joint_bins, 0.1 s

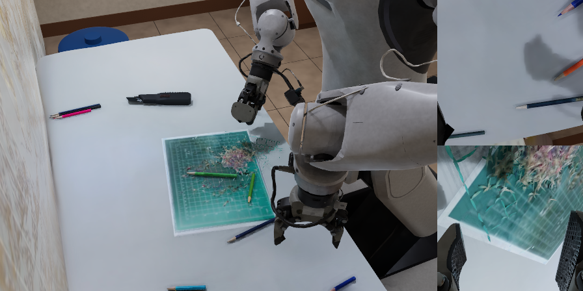R joints -97 -14 28 -132 -140 -10 32, 170 -163 52, 50 42 -76, 58 49 65, 63. L joints -26 -25 52 -129 59 -44 -39, 249 271 135, 0 0 -100, -85 53 0, 90. Camera 585 687 814, -28 -69 -67, -93 37 0

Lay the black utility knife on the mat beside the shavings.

133 134 133 127 136 119 120 136 128 128 128 128 128 128 128 191
